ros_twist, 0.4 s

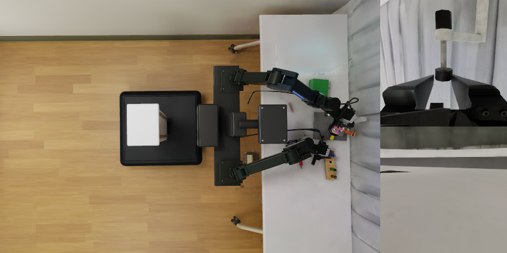R 548 -155 45, 94 -33 -8, 33 94 1, 33. L 545 7 290, 81 -56 -18, 57 82 0, 30. Camera -266 -50 1983, 2 2 -100, 100 1 2

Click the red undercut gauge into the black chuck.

right_twist: {linear: {x: -0.088, y: 0.017, z: 0.015}, angular: {x: 0.14, y: 0.12, z: 0.04}}
right_gripper: {position: 0.034}
left_twist: {linear: {x: 0.000, y: 0.000, z: 0.000}, angular: {x: 0.00, y: 0.00, z: 0.00}}
left_gripper: {position: 0.016}
